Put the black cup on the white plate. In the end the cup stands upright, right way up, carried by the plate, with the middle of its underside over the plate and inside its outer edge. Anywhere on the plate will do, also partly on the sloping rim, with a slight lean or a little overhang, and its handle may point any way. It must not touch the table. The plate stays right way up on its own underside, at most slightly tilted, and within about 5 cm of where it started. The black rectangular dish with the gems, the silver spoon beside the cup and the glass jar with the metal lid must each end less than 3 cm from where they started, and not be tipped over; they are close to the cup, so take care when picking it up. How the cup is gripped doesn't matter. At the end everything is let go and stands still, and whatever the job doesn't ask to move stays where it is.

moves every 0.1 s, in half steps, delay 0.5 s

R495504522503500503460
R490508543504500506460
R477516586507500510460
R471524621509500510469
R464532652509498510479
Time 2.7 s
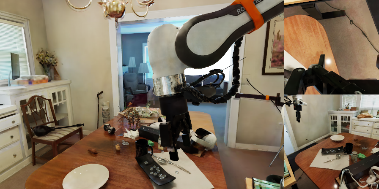C512 R529572353517597486442498418088e628465338

R459536668509498508489
R453538676508498508500
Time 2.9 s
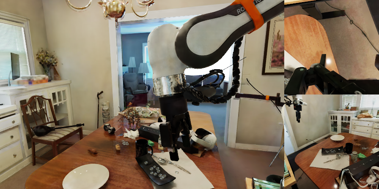C512 R528572354516598486442498419075e628465338

R446538677508498508500
R443540678508498508500
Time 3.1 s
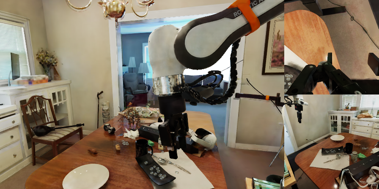C512 R526573364512599489441498419051e625465339

R442542677508496508500
R441546679508496508500
